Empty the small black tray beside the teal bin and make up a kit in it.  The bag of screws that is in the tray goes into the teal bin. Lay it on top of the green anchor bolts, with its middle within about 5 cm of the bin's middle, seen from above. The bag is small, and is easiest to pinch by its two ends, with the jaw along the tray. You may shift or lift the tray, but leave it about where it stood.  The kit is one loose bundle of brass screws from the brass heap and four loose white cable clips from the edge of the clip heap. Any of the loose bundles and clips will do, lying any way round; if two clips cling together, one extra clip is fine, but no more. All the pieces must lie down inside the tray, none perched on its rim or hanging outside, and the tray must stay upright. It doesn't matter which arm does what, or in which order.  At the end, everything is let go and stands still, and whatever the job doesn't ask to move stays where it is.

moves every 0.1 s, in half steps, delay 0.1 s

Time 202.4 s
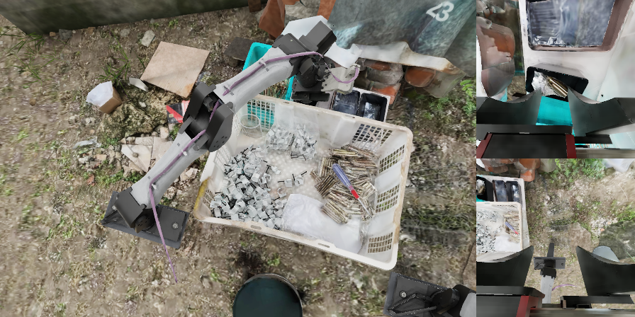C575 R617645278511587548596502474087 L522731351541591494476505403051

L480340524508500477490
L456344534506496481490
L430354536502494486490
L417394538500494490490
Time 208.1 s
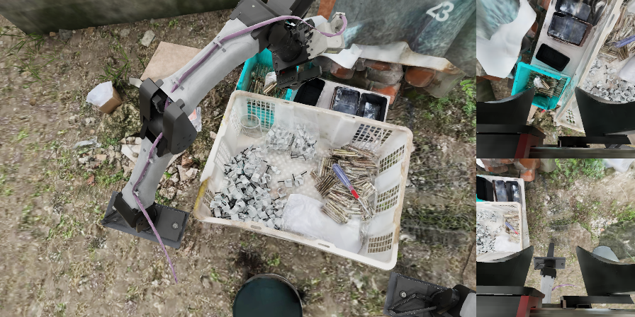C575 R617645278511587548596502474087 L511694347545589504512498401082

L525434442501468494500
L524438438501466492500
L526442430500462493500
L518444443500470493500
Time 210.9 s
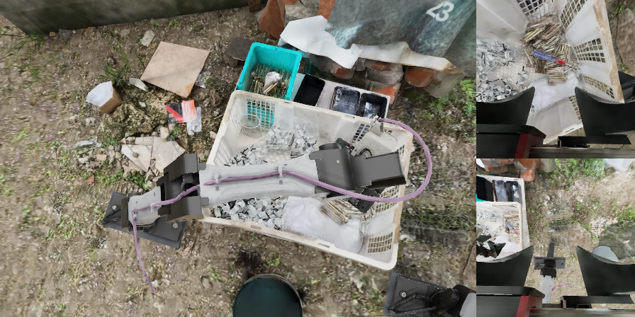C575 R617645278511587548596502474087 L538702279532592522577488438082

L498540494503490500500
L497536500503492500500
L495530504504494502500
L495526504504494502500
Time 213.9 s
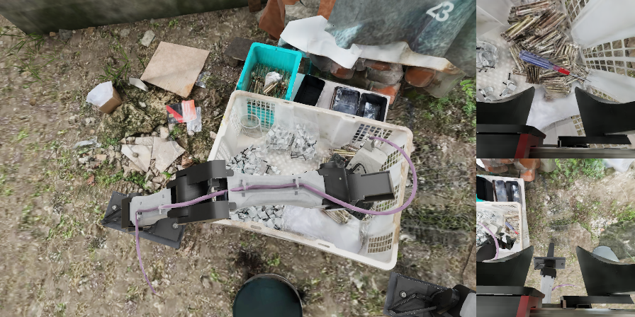C575 R617645278511587548596502474087 L540723277531592524579489439082

L494530502504494502500
L495526504503494500500
L495528504504496502500
L492526503504496502500
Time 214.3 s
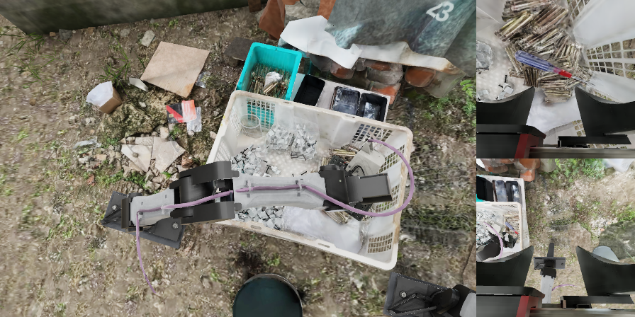C575 R617645278511587548596502474087 L540727277531592524579489440082

L494524502
L494522502
L494524502
L493526500
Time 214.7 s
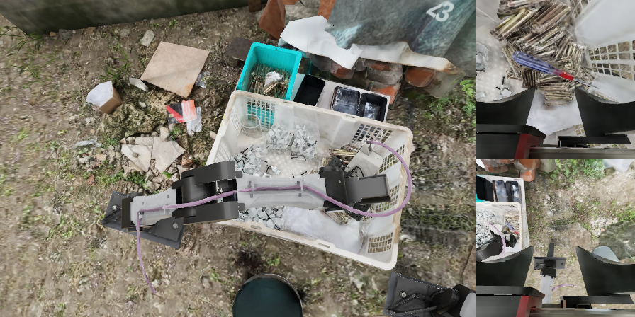C575 R617645278511587548596502474087 L540729277531592524579489440082

L493520500
L493514500
L496508501
L496508501
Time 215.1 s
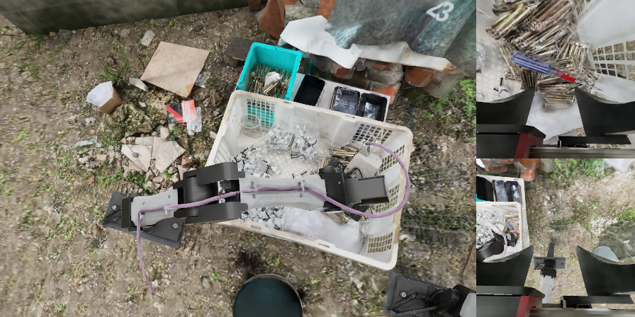C575 R617645278511587548596502474087 L540731277531592524579489440082

L494508502
L494508502
L494508502
L497506502
L497506502
L497506502
L497506502
L497506502
L497506502
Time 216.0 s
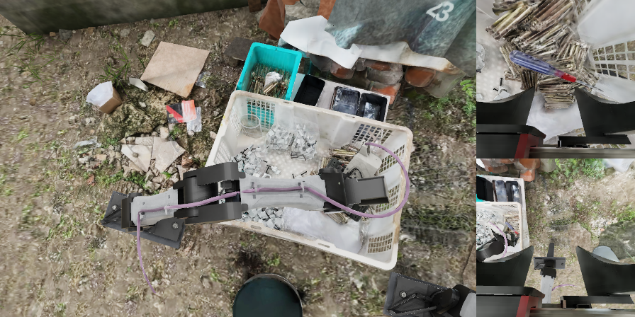C575 R617645278511587548596502474087 L540731277530592524579490440082

L496506501
L496504501
L496504501
L497504502
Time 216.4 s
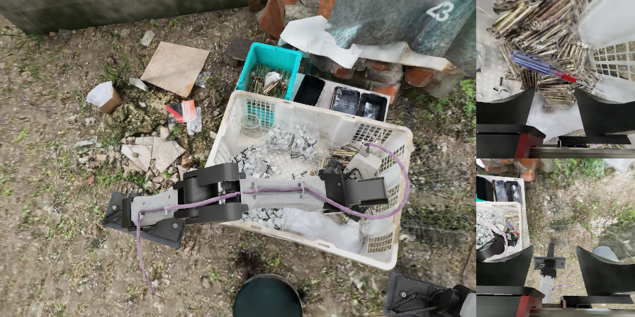C575 R617645278511587548596502474087 L540732277530592525580490440082

L497502502
L497502502
L496504501
L497504502
L497502502
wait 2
L498502501500498500460
L498502501500498500460
L497502502500500500460
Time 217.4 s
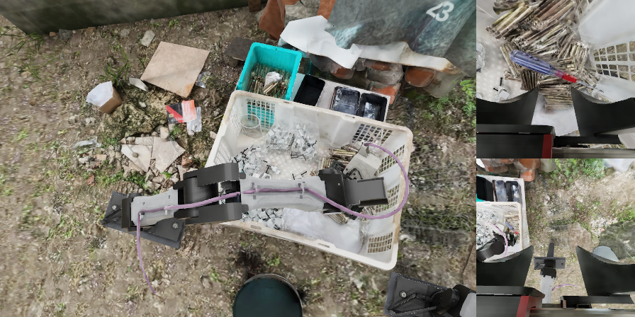C575 R617645278511587548596502474087 L540732277530592525580490440066

L497502502500500500460
L496502501500500500460
L506460498501500494490
L514420495502500489490
L508376494501502487490
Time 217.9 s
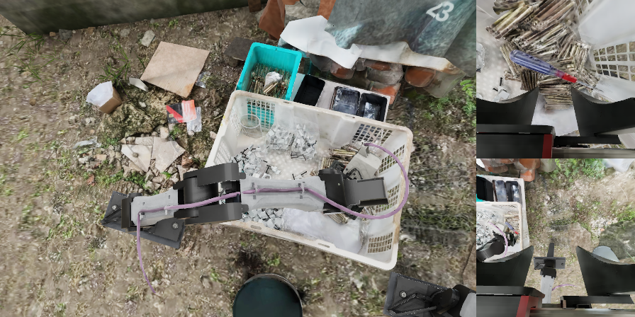C575 R617645278511587548596502474087 L539732276530592525580491441066

L508330494503506483490
L524338500502504476490
L515340524502514476490
L480362547503522488490
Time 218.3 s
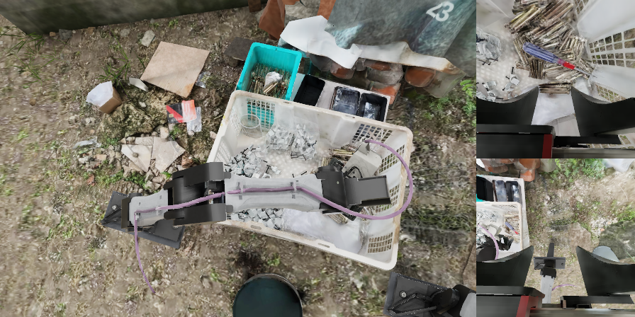C575 R617645278511587548596502474087 L537717276530592525579491439066

L461372573507536493490
L459372604512542489490
L463390606513544488490
L468408592515546489490
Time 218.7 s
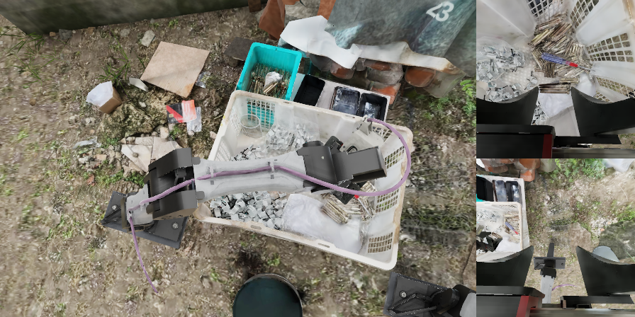C575 R617645278511587548596502474087 L532705287534591524570492429066

L475424578512546489490
L486438549507536490490
L490432551508534487490
L493422559511534485490
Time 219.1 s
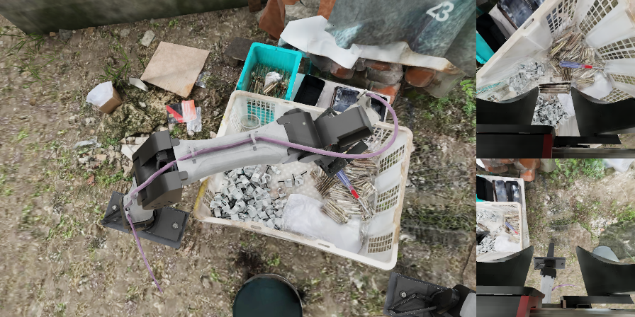C575 R617645278511587548596502474087 L527700300538590521556496417066

L494408574513536481490
L499404567514532478490
L503416569510534480490
L503430572510538483490
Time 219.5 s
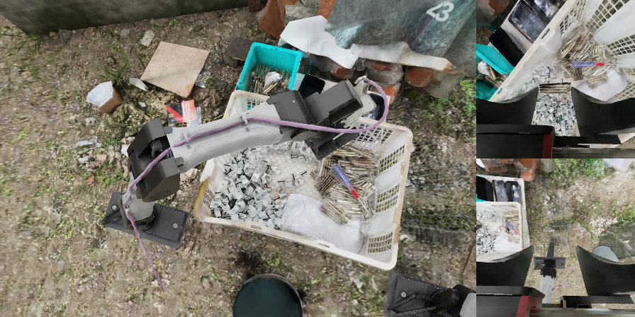C575 R617645278511587548596502474087 L524699310540590519546498411066

L499446580509540489490
L493456586509544491490
L496462587509546491490
L498464576509546489490
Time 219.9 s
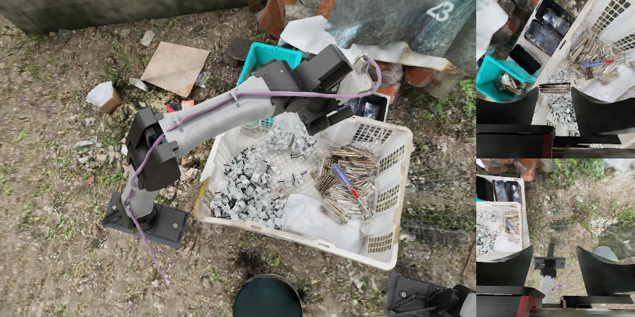C575 R617645278511587548596502474087 L522694324545588514529500404066

L500458579511548487490
L500456579512550486490
L506460567511544485490
L502472568512546486490
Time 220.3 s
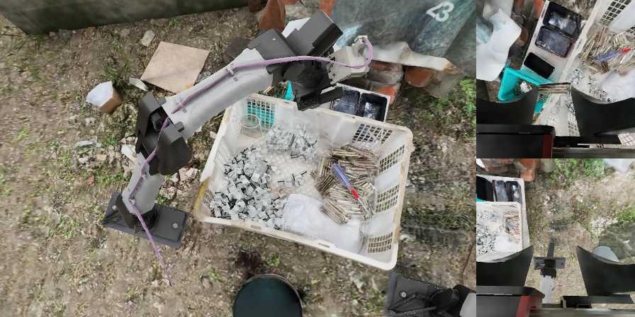C575 R617645278511587548596502474087 L520692335548587509513503401066

L502482570513550488490
L503502572516552488490
L503522572519552489490
L502520553515544489490
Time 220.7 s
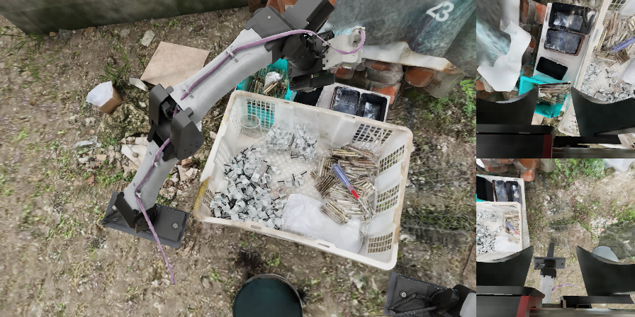C575 R617645278511587548596502474087 L519696348549587503490509401066

L507526544515538494490
L512530543518532494490
L512538548519528496490
L508526541516520495490
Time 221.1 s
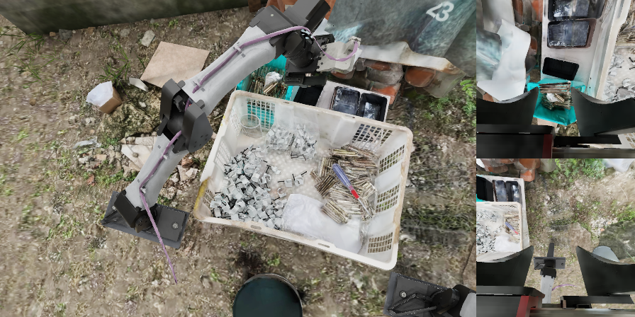C575 R617645278511587548596502474087 L519706353548588500474514405066

L512532531514512499490
L520536520512506503490
L525550507509504506490
L524566500504494509490
